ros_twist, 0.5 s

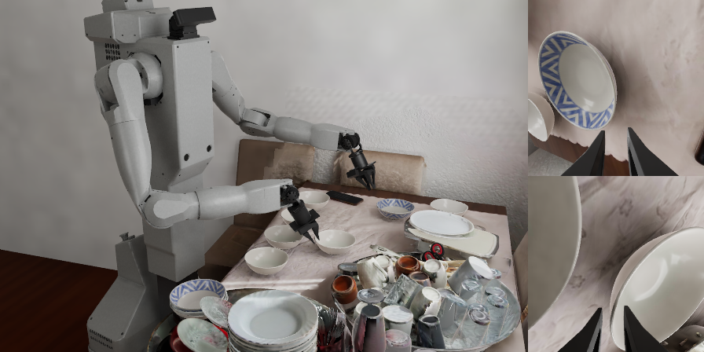R 519 159 55, 34 33 -88, 56 68 47, 18. L 533 616 107, 51 -1 -86, -86 2 -51, 19. Camera 1336 -1410 935, -52 78 -34, 84 55 0

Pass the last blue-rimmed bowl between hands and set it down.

right_twist: {linear: {x: -0.015, y: -0.013, z: 0.036}, angular: {x: 0.02, y: -0.01, z: 0.00}}
right_gripper: {position: 0.020}
left_twist: {linear: {x: 0.000, y: 0.000, z: 0.000}, angular: {x: 0.00, y: 0.00, z: 0.00}}
left_gripper: {position: 0.020}
